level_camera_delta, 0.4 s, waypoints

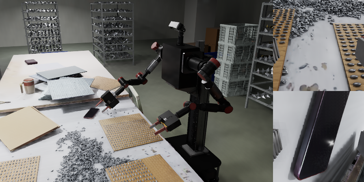R -310 841 1878, -75 61 -25, -58 -79 -19, 70. L 110 746 1333, -86 42 -30, -35 -3 94, 70. Camera 888, 0 34 94, 100 0 0

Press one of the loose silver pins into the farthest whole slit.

R509484502500507491460 L501502500
